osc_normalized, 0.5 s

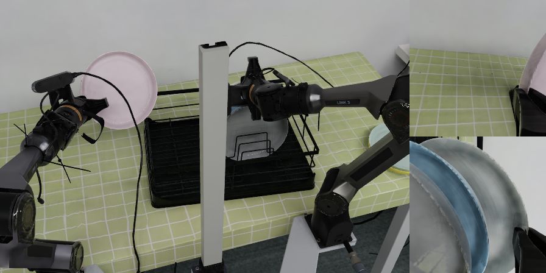R 302 -196 227, 90 -12 -43, 43 -4 90, 4. L 317 193 233, 85 -24 -46, -13 -96 26, 4. Camera -600 168 957, 70 -20 -68, -27 -96 0

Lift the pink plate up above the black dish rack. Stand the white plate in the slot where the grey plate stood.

[0.001, 0.000, -0.021, 0.015, 0.069, 0.005, 1.00, 0.000, 0.000, 0.000, 0.000, 0.000, 0.000, 1.00]
